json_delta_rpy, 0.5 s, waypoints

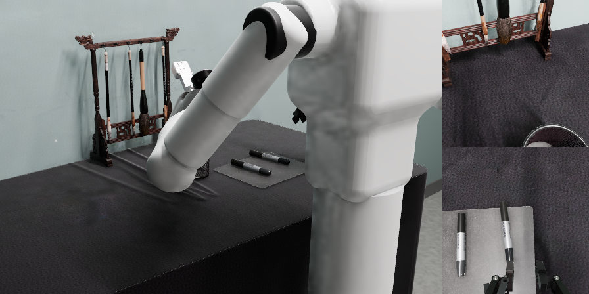R 402 -286 142, 61 10 -78, 5 -100 -9, 26. L 534 31 88, 67 -18 -72, -25 -97 0, 35. Camera -610 844 547, 73 -61 -31, -64 -77 0

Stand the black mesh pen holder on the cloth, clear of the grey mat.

{"right": {"grip": 0.36}, "left": {"position": {"x": 1.1, "y": -0.2, "z": -1.4}, "rotation": {"roll": -0.1, "pitch": 0.0, "yaw": -0.3}, "grip": 0.00}}
